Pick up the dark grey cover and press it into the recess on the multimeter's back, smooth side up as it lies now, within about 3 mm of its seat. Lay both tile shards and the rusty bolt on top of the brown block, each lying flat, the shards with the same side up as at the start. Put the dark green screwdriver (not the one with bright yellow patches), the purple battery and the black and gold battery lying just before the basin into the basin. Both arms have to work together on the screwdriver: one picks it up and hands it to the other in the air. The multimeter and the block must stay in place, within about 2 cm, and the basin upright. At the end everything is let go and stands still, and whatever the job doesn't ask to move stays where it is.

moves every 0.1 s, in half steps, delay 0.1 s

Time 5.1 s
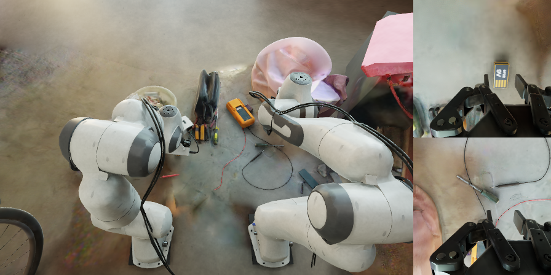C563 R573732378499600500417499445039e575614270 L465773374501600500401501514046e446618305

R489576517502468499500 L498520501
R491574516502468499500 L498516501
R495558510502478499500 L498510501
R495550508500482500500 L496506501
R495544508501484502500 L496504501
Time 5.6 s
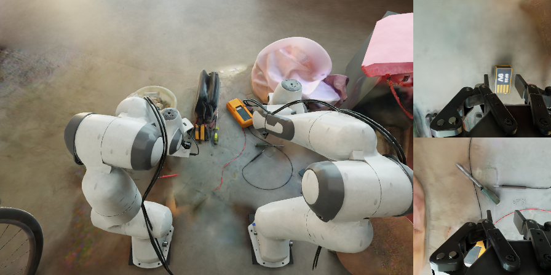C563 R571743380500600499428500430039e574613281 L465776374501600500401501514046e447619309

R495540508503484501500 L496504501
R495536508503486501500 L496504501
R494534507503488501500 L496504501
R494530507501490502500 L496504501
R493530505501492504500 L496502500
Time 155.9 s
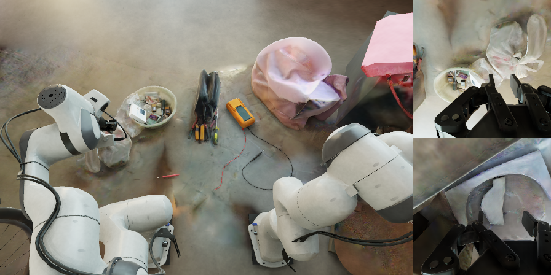C563 R656765330501600500406501465063e586616290 L403698359496597526401500485031e447631229

R517508506499492503500
R517508504
R517506504
R515506505
R508506505
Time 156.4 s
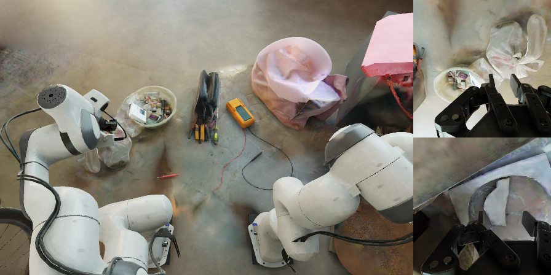C563 R657765331501600500408500461063e588616290 L403698359496597526401500485031e447631229

R501504504
hold
R496498501
R497496499
R497496499
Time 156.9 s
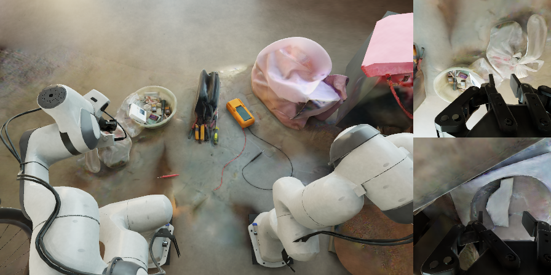C563 R658766331499600500408499460063e591617290 L403698359496597526401500485031e447631229

R499496496
R499496496
R499496496
R499496498
R499496498
R497496499
R497496499
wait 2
R496502500
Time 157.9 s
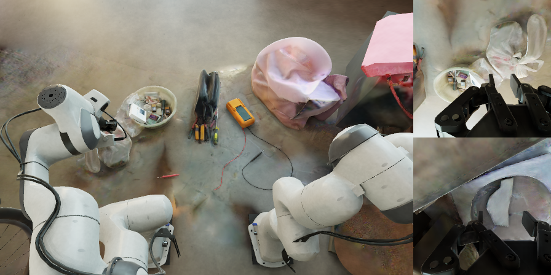C563 R659765331499600500408499460063e590616290 L403698359496597526401500485031e447631229

R496502500
R496502500
hold
hold
hold
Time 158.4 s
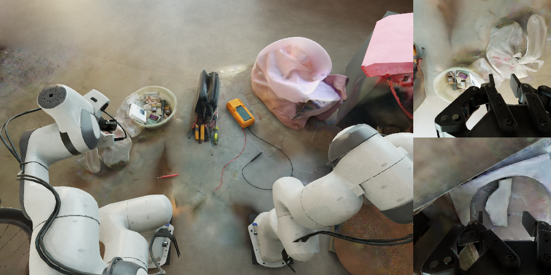C563 R658766331499600499408499461063e590617290 L403698359496597526401500485031e447631229

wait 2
R503524501
R503542501
R503554501
R505554502
R508554504
R510548505
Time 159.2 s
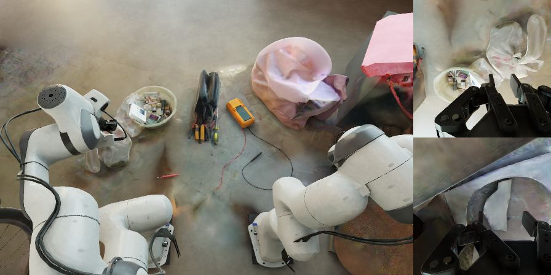C563 R657770330500600498408499461063e594618291 L403698359496597526401500485031e447631229

R513544506
R514536508
R514534510
R514532510
R516530509
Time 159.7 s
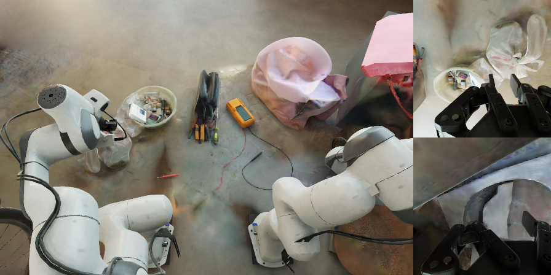C563 R657775330499600498408499461063e599620291 L403698359496597526401500485031e447631229

R516530509
R516528509
R517524511
R517520511
R517516511
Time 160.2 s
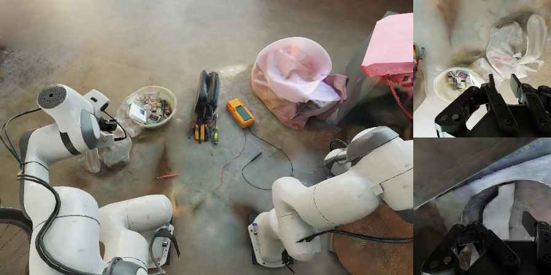C563 R656778330499600498408499461063e602621291 L403698359496597526401500485031e447631229

R516514509
R515514507
R513514506
R508512505
R506506504
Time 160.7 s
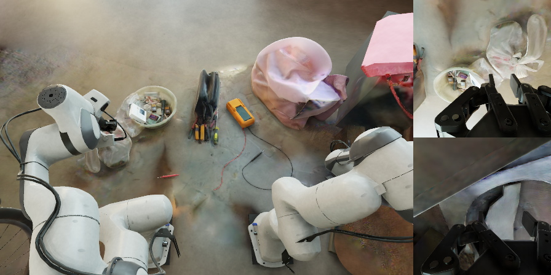C563 R658779330500600499408499461063e604622291 L403698359496597526401500485031e447631229

R501502502
hold
R499496498
R499496498
R499496498
R499496498
R499496498
R499496498
R499496498
R499496498
R499496498
R497496499
R497498497
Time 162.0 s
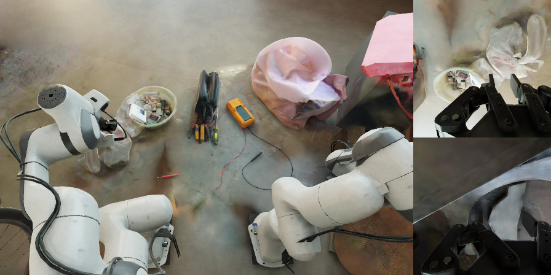C563 R659780331499600500408499461063e606623291 L403698359496597526401500485031e447631229

R497498497
R495500498
R495500498
R495500498
R497500497
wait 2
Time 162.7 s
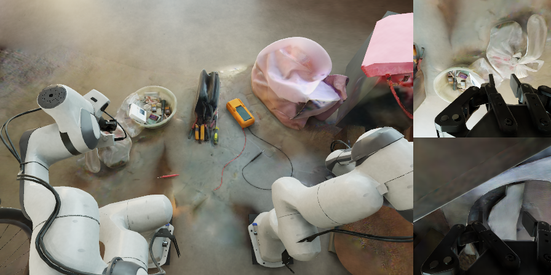C563 R659780331500600500408499461063e606622291 L403698359496597526401500485031e447631229

hold
hold
R500500500500500500460
R500500500500500500460
R500500500500500500460
R500500500500500500460
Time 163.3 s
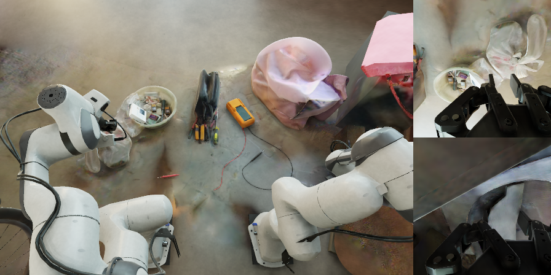C563 R659780331500600500408499461051e606622291 L403698359496597526401500485031e447631229

R500500500500500500460
R500500500500500500460
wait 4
R500466500
R500432500500502500490
R500388500500510500490
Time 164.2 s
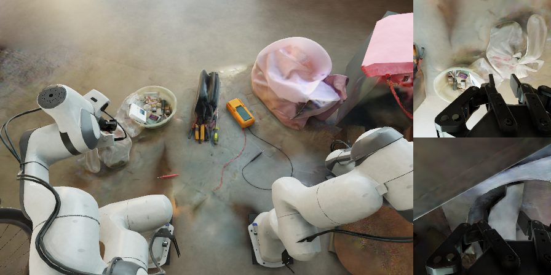C563 R659778331499600500408499461051e603621291 L403698359496597526401500485031e447631229

R500356496500514500490
R497338493499516498490
R495332491499518498490
R498338507499520498490
R505344524502520499490
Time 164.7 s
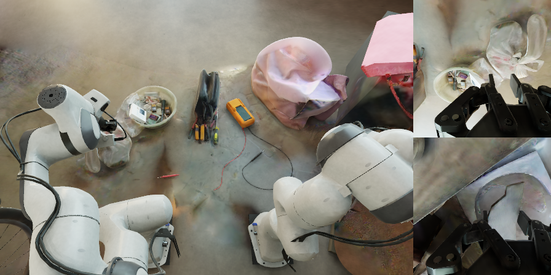C563 R660755331500600499404499473051e581615290 L403698359496597526401500485031e447631229

R515378556503518501490
R525414583505518502490
R530444598506518504490
R536472606507516506490
R542488610505516509490
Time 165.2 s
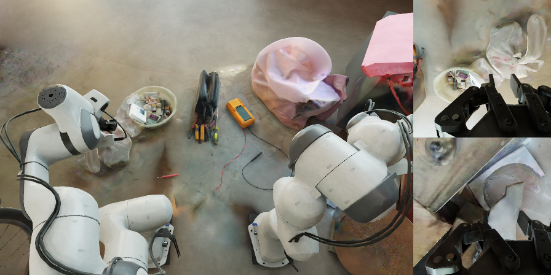C563 R662734339503600498401503485051e567614290 L403698359496597526401500485031e447631229

R548498610504516509490
R541504585504512509490
R543504586504512509490
R546502589503512507490
R549498601503514507490
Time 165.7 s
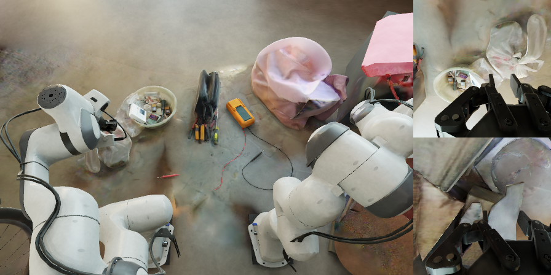C563 R667733352503600498400502493051e577615292 L403698359496597526401500485031e447631229

R540498583505510507490
R540500590505510507490
R543502593503512507490
R546500605503514507490
R537502587503510507490e583532527
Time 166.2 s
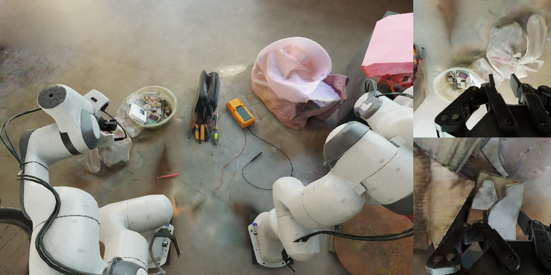C563 R673732364503600498400503501051e589617294 L403698359496597526401500485031e447631229

R536520585504512509490e585538532
R538536578503512507490
R538544573500514506490
R530554557500508506490
R524556540500504506490
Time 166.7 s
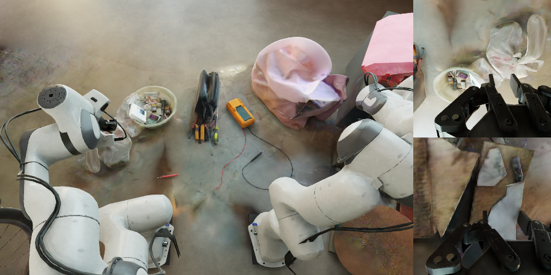C563 R678735378502600499401502510051e601621298 L403698359496597526401500485031e447631229

R521552526502502506490
R519544521
R518536519
R516532520
R514530520
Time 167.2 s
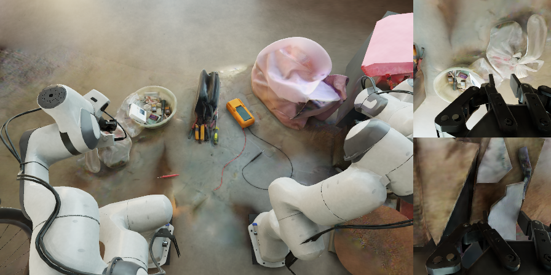C563 R679742380500600498401500512051e607625300 L403698359496597526401500485031e447631229

R514528520
R513528518
R513528518
R513524517
R513520517
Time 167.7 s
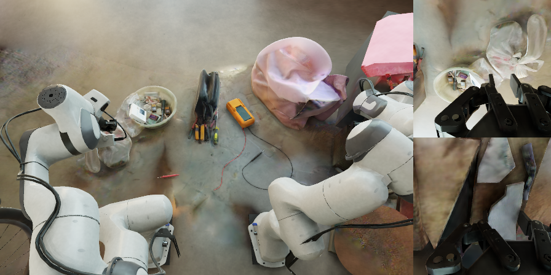C563 R679744380499600498401500512050e608626301 L403698359496597526401500485031e447631229

R511516517
R511514517
R511514517
R513514517
R511512513
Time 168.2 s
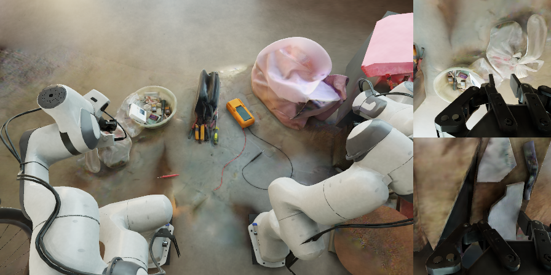C563 R679746381500600499401500512050e609626301 L403698359496597526401500485031e447631229

R509508512
R507504508
R504500505
hold
hold
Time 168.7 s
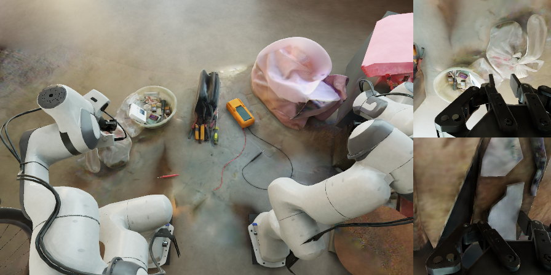C563 R681747382499600500401499512050e611628302 L403698359496597526401500485031e447631229

R497498497
R497498497
R497498497
R497498497
R497498497
R497498497
R497498497
R497498497
R499498496
R499498496
R499498496
R499498496
R499498496
R499498496498500501514
R499498496498500501513
R499498496498500501513
